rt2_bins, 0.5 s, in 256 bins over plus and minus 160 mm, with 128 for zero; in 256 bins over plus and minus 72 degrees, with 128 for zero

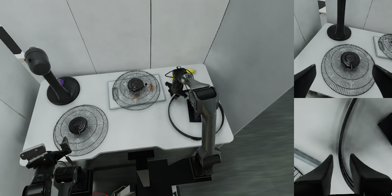R 412 -247 38, 0 1 -100, -74 -67 0, 27. L 104 344 254, 86 18 -49, 25 -97 7, 100. Camera -145 -38 940, 53 -3 -85, -10 -99 -2

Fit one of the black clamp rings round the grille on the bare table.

0 127 128 127 128 128 128 189 128 128 128 128 128 128 0
